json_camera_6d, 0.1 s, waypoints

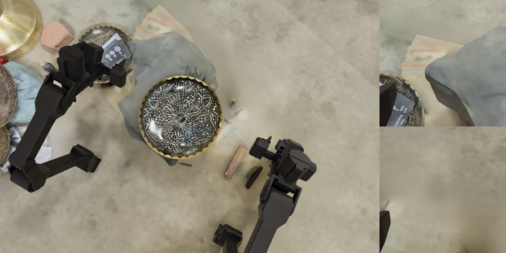R 296 61 821, 35 -52 78, 89 43 -11, 86. L -250 -226 832, 39 -62 67, 89 45 -10, 86. Camera 1113, 0 -22 -98
{"right": {"position": [0.296, 0.061, 0.821], "rotation": [0.281, -0.736, -0.616, 0.894, 0.433, -0.110], "gripper": 0.086}, "left": {"position": [-0.250, -0.226, 0.832], "rotation": [0.244, -0.636, -0.732, 0.886, 0.453, -0.099], "gripper": 0.086}}

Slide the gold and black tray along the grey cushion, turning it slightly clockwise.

{"right": {"position": [0.296, 0.061, 0.821], "rotation": [0.281, -0.736, -0.616, 0.894, 0.433, -0.110], "gripper": 0.086}, "left": {"position": [-0.240, -0.213, 0.835], "rotation": [0.244, -0.636, -0.732, 0.886, 0.453, -0.099], "gripper": 0.086}}
